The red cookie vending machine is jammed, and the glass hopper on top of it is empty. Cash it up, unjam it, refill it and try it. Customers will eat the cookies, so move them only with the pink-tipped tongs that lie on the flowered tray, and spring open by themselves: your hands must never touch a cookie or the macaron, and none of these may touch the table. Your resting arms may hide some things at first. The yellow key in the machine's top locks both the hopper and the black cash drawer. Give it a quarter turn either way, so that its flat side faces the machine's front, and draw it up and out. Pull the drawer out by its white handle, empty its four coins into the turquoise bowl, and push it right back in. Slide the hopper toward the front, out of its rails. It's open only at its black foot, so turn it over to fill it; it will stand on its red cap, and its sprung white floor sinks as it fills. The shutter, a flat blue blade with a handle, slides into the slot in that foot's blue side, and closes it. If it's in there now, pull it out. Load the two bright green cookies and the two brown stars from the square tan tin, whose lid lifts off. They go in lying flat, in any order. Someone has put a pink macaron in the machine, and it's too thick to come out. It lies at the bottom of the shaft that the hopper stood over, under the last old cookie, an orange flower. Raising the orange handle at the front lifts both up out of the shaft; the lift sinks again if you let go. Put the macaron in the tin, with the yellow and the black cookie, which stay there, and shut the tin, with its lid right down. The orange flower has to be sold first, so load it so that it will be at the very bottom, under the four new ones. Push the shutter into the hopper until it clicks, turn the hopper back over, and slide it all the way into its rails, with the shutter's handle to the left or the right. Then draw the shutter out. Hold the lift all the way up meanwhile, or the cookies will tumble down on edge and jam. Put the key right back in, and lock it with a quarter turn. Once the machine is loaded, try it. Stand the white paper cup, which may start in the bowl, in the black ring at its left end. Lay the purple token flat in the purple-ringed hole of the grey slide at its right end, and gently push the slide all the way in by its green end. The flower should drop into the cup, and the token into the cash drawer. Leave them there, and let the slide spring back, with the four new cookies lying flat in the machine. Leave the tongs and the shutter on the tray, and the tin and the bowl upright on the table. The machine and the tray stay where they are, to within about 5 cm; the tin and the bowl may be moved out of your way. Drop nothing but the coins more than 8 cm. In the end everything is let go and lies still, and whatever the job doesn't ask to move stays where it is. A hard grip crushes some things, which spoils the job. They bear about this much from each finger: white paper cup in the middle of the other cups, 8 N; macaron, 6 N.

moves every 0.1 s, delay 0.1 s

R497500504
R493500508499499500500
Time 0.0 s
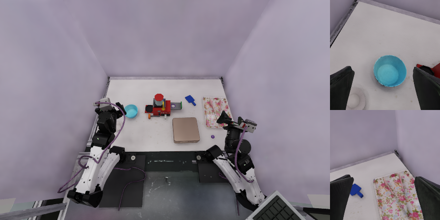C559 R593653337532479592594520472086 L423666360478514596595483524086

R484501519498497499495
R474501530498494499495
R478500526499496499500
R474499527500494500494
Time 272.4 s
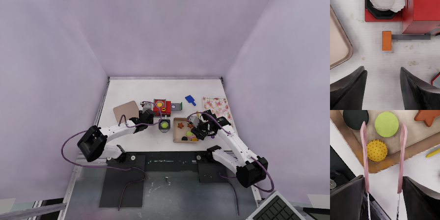C559 R560713330466592519551501586049 L469715365500564577600500500049

R496507509504500502500
R496506508503500501500
R496506508503500501500
R497507507
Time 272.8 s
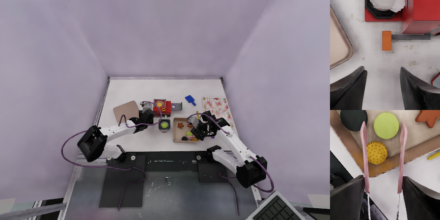C559 R560716330465592520551501586049 L469715365500564577600500500049

R497506506
R497503506
R497500507
R497499507
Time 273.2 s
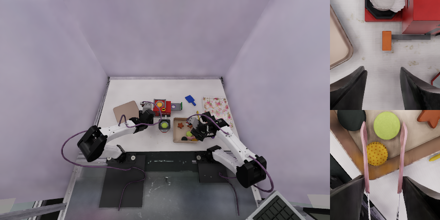C559 R560717330465592519551501586049 L469715365500564577600500500049

R497499506
R497499505502500501493
R499499504501500500493
R500499502500500500494
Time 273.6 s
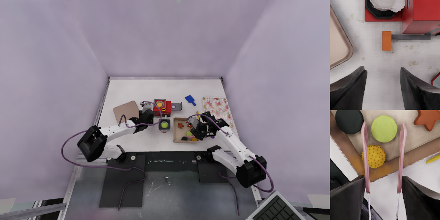C559 R560717331465591521551500586044 L469715365500564577600500500049

hold
hold
hold
R500500500500500500494
R500499500500500500494
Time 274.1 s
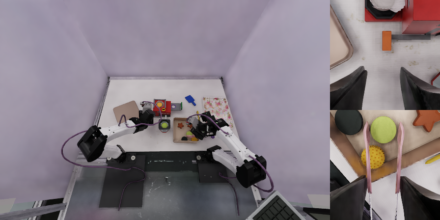C559 R560717331465591521551500586042 L469715365500564577600500500049

R499499500500500500495
hold
hold
hold
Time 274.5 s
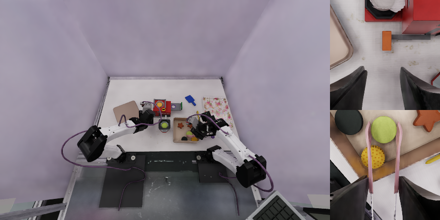C559 R560717331465591521551500586039 L469715365500564577600500500049

R500499501500500500492
R500499501500500500492
R500499501500500500493
hold
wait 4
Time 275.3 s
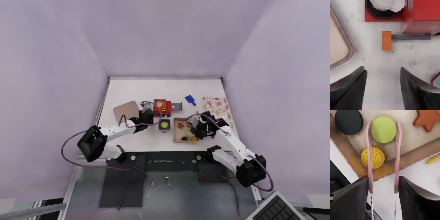C559 R560717331465591521551500586038 L469715365500564577600500500049

hold
R501493498499500500490
R502488495498500499490
R502476494498500499504
R502470492497500499500
R503465492497501499500
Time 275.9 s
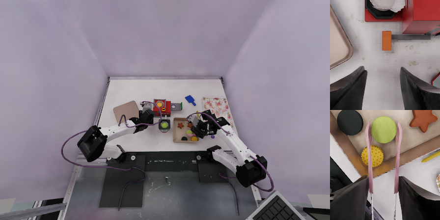C559 R559711332464591522551499586038 L469715365500564577600500500049

R504464492496502499500
R493462495496503498500
R481459498496503498500
R470465501496502498500
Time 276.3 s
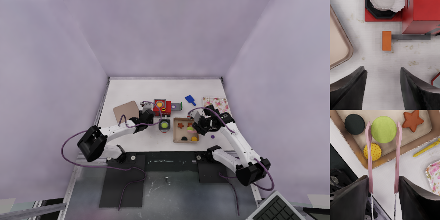C559 R557697334463590524551498586038 L469715365500564577600500500049

R466473502497502498500
R467482502497503498500
R477488502498504497500
R475490504499505497500
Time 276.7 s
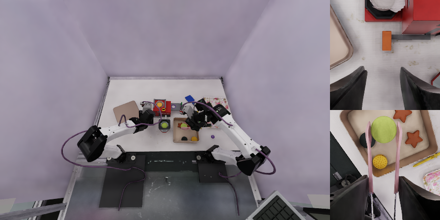C559 R544689336462590520548501588038 L469715365500564577600500500049

R471491506499506497500
R464491508500505498500
R470493508500505498500
R469496510501505499500
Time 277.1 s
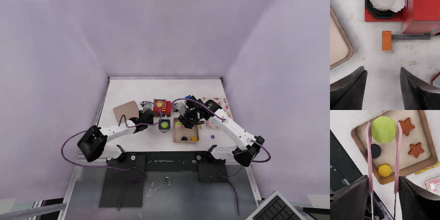C559 R533686337463591518548502587038 L469715365500564577600500500049

R468496511502505500490
R465496512503505500504
R467497512503505501500
R476497511504505501500
